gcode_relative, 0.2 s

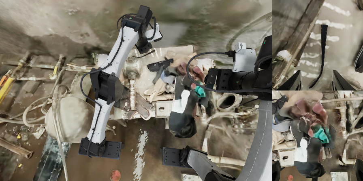R 273 -253 313, 47 1 -88, -2 -100 -2, 98. L 526 29 146, 34 -16 -93, -81 -55 -20, 40. Camera 44 -1 745, 36 8 -93, 10 -99 -4

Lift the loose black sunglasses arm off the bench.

T2 G91 G1 X0.1 Y-0.4 Z0.7 A0.1 B0.1 C-0.1 S40.2
